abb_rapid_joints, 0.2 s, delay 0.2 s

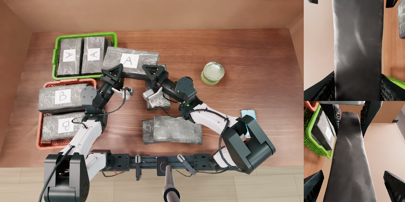R joints 36 92 41 52 -20 -91, 346 63 258, 57 82 0, -1 1 100, 88. L joints -2 72 24 45 29 89, 365 165 250, 87 -50 -3, -5 -3 -100, 47. Camera 15 26 913, 31 2 -95, 0 -100 -2
T_ROB_R: MoveAbsJ [35.7,92.0,40.9,51.9,-20.3,-90.8], vmax, fine, tool0;
T_ROB_R: g_MoveTo 87.6;
T_ROB_L: MoveAbsJ [-2.1,72.0,23.7,45.5,29.1,89.2], vmax, fine, tool0;
T_ROB_L: g_MoveTo 47.4;

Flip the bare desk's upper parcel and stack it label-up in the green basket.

T_ROB_R: MoveAbsJ [33.9,87.5,36.1,51.3,-17.7,-90.2], vmax, fine, tool0;
T_ROB_R: g_MoveTo 88.2;
T_ROB_L: MoveAbsJ [0.5,72.1,23.9,46.3,33.3,91.4], vmax, fine, tool0;
T_ROB_L: g_MoveTo 2.3;
